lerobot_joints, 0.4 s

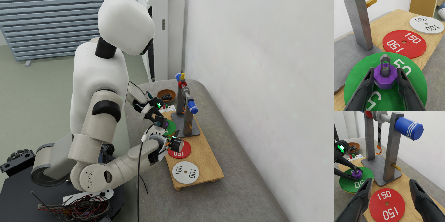R joints 24 -49 -12 -40 38 29 5, 202 -161 237, 63 74 -22, 77 -64 6, 46. L joints -22 26 -58 -2 -21 4 2, 216 -6 111, 57 -75 -34, -80 -60 0, 26. Camera 41 -712 827, 19 73 -66, 97 -25 0
{"right_j1.pos": 23.7, "right_j2.pos": -49.5, "right_j3.pos": -12.0, "right_j4.pos": -39.9, "right_j5.pos": 37.8, "right_j6.pos": 29.3, "right_j7.pos": 5.5, "right_grip.pos": 100, "left_j1.pos": -21.8, "left_j2.pos": 25.6, "left_j3.pos": -57.9, "left_j4.pos": -1.8, "left_j5.pos": -21.3, "left_j6.pos": 4.4, "left_j7.pos": 2.4, "left_grip.pos": 56}

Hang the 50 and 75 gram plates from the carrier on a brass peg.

{"right_j1.pos": 21.4, "right_j2.pos": -46.6, "right_j3.pos": -5.7, "right_j4.pos": -34.5, "right_j5.pos": 23.6, "right_j6.pos": 21.5, "right_j7.pos": 1.6, "right_grip.pos": 100, "left_j1.pos": -21.8, "left_j2.pos": 25.6, "left_j3.pos": -57.9, "left_j4.pos": -1.8, "left_j5.pos": -21.3, "left_j6.pos": 4.4, "left_j7.pos": 2.4, "left_grip.pos": 0}
